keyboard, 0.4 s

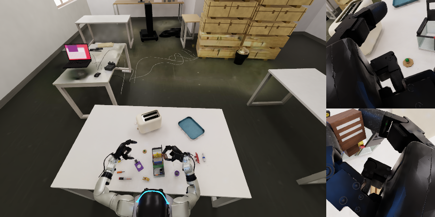R 12 914 368, -88 37 -29, -36 -14 92, 35, tips 4 63 132, 2 107 128, -40 44 61. L -202 878 398, 99 3 -10, -10 29 -95, 89, tips -10 -31 131, -11 -137 134, -41 -42 56. Camera 1088, 0 74 67, 100 0 0

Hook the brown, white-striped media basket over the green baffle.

R> a23 r29 s4 k3 e6 j33 x35 L> z5
